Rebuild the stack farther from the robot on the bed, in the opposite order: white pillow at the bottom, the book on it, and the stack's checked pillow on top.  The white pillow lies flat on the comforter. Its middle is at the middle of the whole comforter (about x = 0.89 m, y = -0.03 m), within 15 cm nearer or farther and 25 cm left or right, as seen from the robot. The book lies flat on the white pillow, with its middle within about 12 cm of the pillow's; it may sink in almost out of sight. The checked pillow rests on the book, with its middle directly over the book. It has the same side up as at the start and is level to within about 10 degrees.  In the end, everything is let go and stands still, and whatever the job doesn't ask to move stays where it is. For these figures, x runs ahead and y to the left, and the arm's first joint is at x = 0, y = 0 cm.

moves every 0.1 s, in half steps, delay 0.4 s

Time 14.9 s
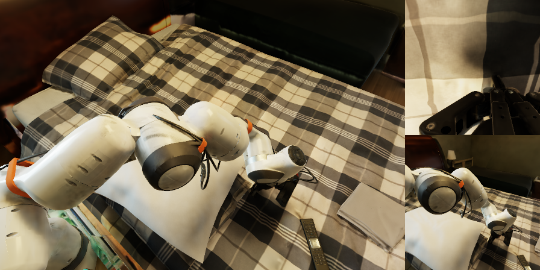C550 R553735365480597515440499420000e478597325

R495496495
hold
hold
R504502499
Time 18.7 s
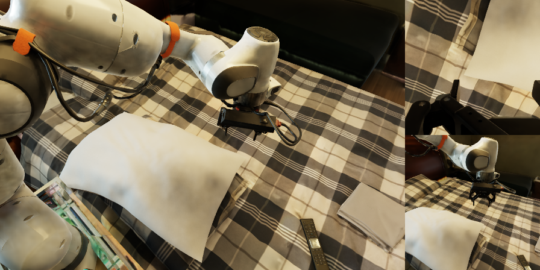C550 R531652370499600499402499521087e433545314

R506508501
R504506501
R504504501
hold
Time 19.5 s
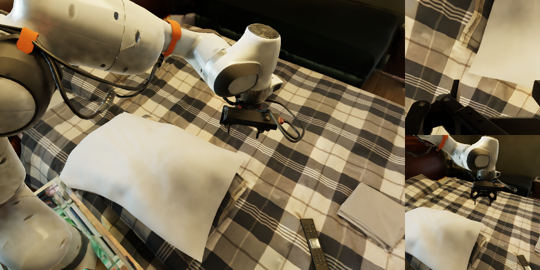C550 R533651371500600499402500521087e433546315

R496500501e498500500
R485506508496500501500e497500504
R469514516491500503500e497502510
R450524525485500506500e496504516
R428534531476502509500e494506523
R408542532470502510500e493508529
R396546533465502507500e489510535
R388546529459504504500e486512540
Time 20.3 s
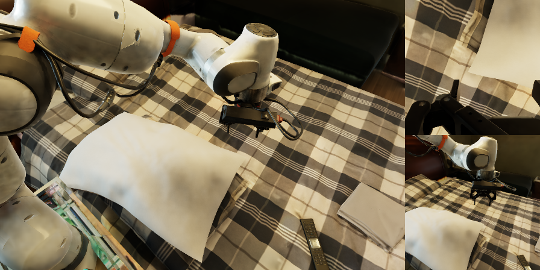C550 R532652372501600497402501521087e433546316

R381544524456504499500e483512544
R378542518450506494500e481514546
R379536514447506488500e477516547
R381530508446504480500e474518551
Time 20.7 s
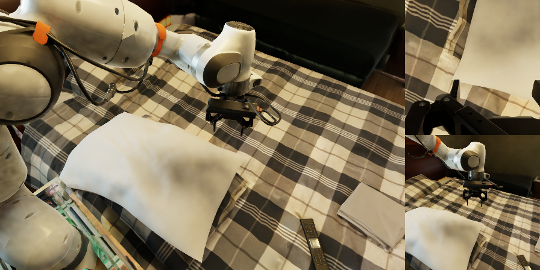C550 R520658378499599483402503521087e432547321

R388522505448504470500e468520552
R394514504449502462500e464520551
R402504505453500452500e462522551
R408496506458498445500e458522550
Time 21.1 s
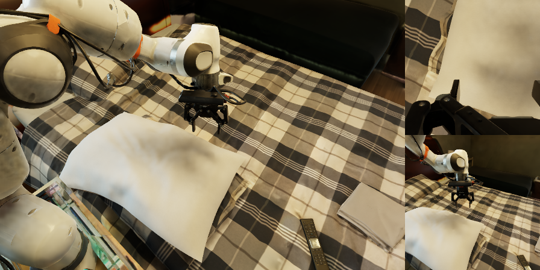C550 R502665383503592460403513521087e429550328

R415488511463496440500e456524548
R423480516472492435500e453524545
R428474523478490430500e451526543
R431468528487486429500e450526539
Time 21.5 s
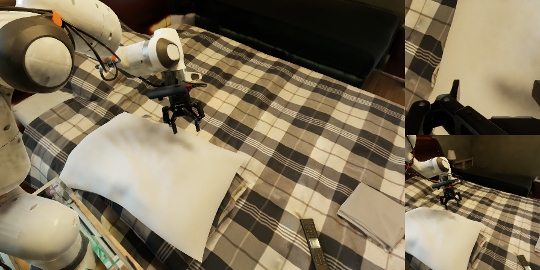C550 R485668386522577440409538515087e423552335

R432464534493484430500e450526537
R434460536498482431500e450524533
R435460539504480434500e453524529
R435460541509480439500e456522526
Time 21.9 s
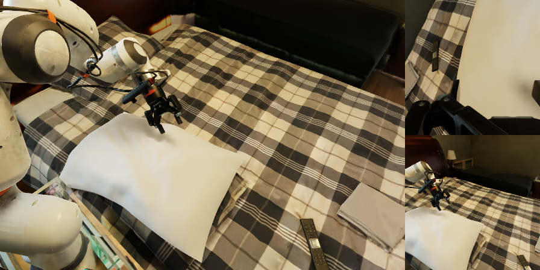C550 R473666390549556433427568504087e415556342

R437462539512480445500e458522522
R442464536516482452500e463520519
R449466531515484458500e467516515
R458470524511486465500e474514512
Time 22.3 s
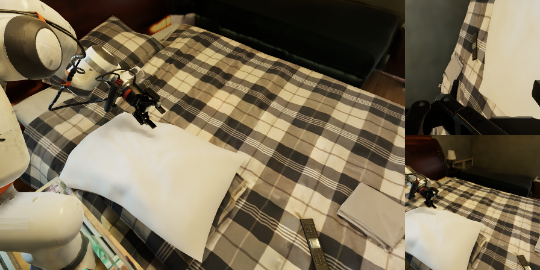C550 R462662397573536442455589498087e407559346

R467474515508490473500e480512509
R479480507505496483500e489508506
R488486498502500488500e495506505
R497488493499502494500
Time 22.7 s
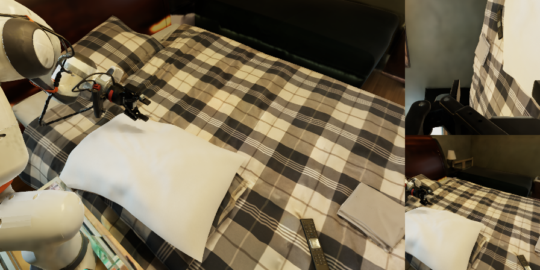C550 R453658404586521454478597503087e401561349

R500488490497504495500
R500490490494504497500
R498490488494504497500
R497494491
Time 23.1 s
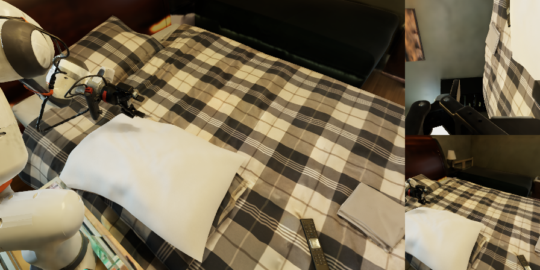C550 R450656407590516460486599507087e398562349

R499496494
hold
hold
hold
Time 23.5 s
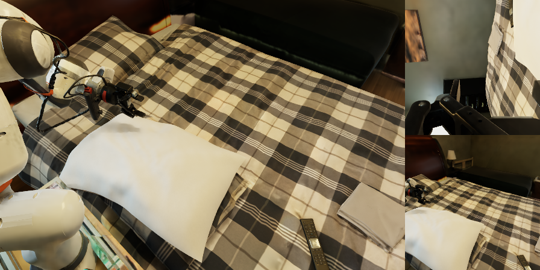C550 R450655406590514459488599507087e398563350

hold
hold
hold
hold
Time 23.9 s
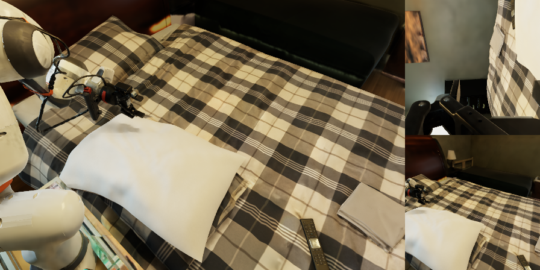C550 R450655406590513458488599506087e399563350

hold
hold
hold
R469506503500498500500
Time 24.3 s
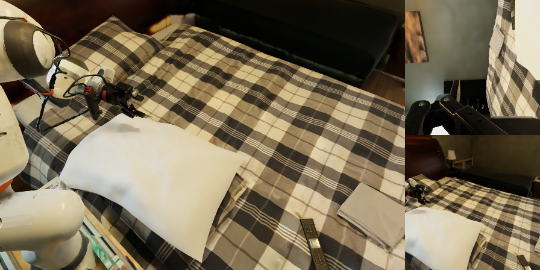C550 R450655406590513458488599506087e399563350

R440512507500496500500
R414516509500494500500
R428512507
R424514509502494498500
R422516510505494497500
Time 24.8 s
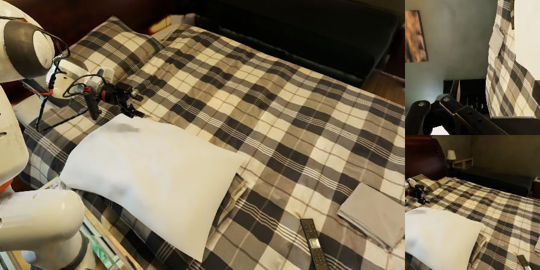C550 R448655406590514458487599505087e398563350

R413518511505494497500
R432514506505496497500
R428514507505496497500
R424516507507496497500
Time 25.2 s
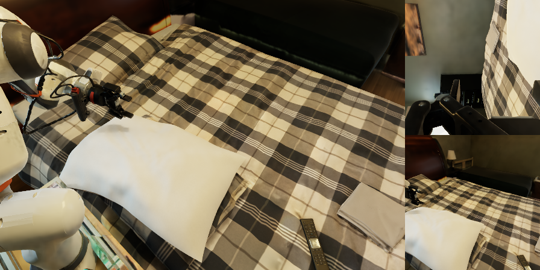C550 R437657408591514462486599503087e395565351

R414518509507496497500
R430514507507498495500
R426516507505496495500
R424518509505496497500
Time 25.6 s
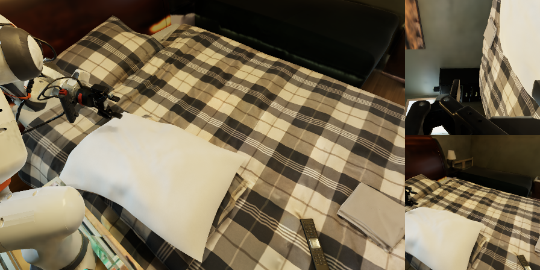C550 R426659409593515466485599502087e390567352

R413520511507496497500
R430516507507498497500
R426516509507498497500
R422518508507496497500
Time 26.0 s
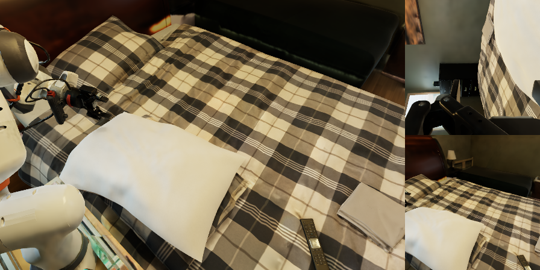C550 R415661411594515469485599501087e385571353

R411520511507496497500
R430516507507498497500
R426518507507496497500
R422518508507496497500
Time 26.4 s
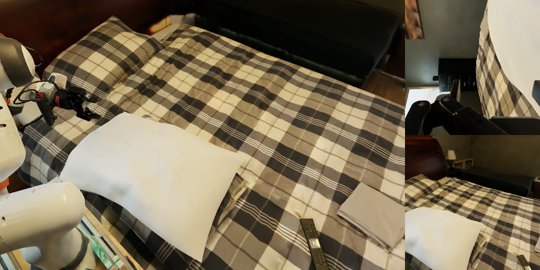C550 R404663413595515472485599501087e380575354

R411520511507496497500
R428516507505498497500
R426524509505496497500
R424532511505496497500
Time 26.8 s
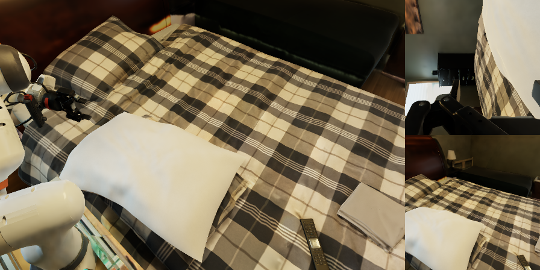C550 R393665414596515476484599500087e375579355

R415538513505494497500
R434530510503496496500
R448548508501498494500
R460564510501500492500
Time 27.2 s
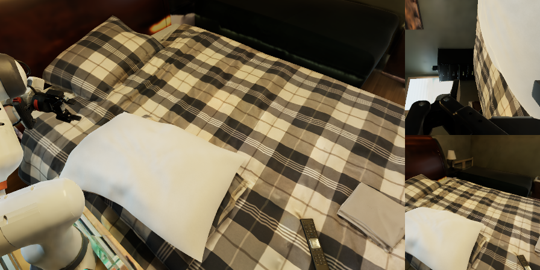C550 R381667415597515479485599501087e370585356

R472566510501502492500
R482576509502502490500
R488576510502502488500
R491572509504502488500
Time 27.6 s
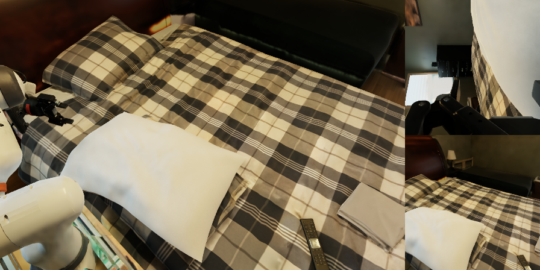C550 R372673416597515481485599501087e364594356

R492548511503500490500
R490540511503498492500
R490530511505498493500
R490526511505498493500
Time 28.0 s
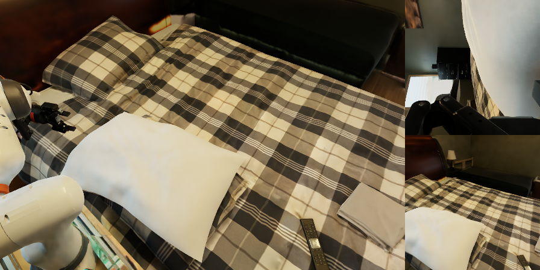C550 R370684416597513479487599499087e361606358

R492522511503496492500
R495520509503496492500
R495518509503496492500
R495514509503496492500
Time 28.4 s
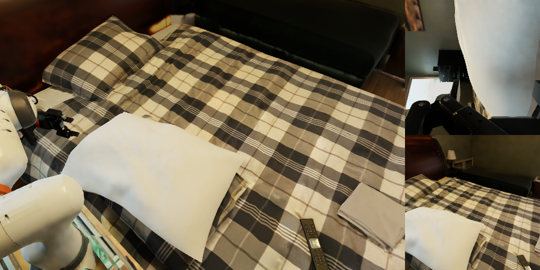C550 R370692415597511477489599500087e359615358

R494514511503496492500
R494512511503496492500
R494508511503494492500
R495502509505494493500
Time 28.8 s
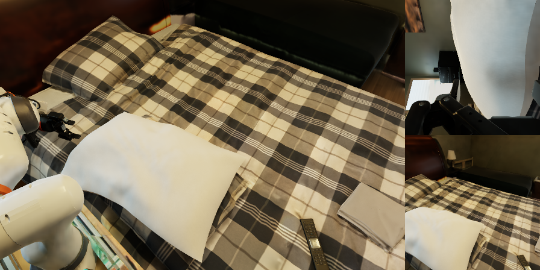C550 R370696415597510477489599499087e359620357

R495496509505494495500
R495492509505494495500
R495492509505494495500
R495492509505494495500
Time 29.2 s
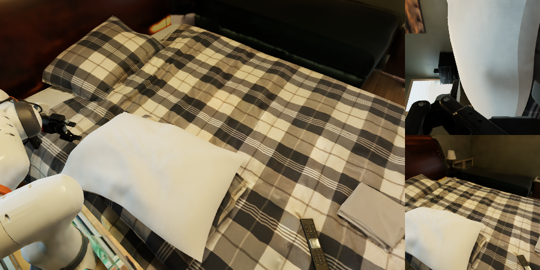C550 R370699415597509476490599499087e358624357

R495494507503496494500
R497496504
hold
hold
